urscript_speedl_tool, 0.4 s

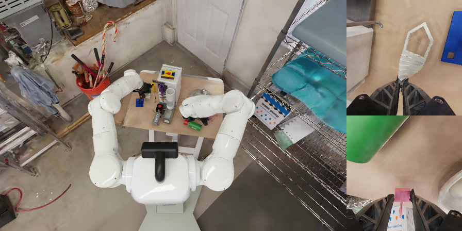R 227 1159 575, 52 84 18, -32 0 95, 21. L -163 1148 770, 29 91 29, -94 33 -7, 6. Camera 1199, 0 89 45, 100 0 0

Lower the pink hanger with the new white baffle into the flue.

speedl(in_tool([-0.024, 0.053, -0.173, -0.11, 0.67, 0.29]), a=5) # right
rq_move(255) # right
speedl(in_tool([0.073, -0.016, -0.175, 0.37, 0.40, -1.03]), a=5) # left
rq_move(255) # left
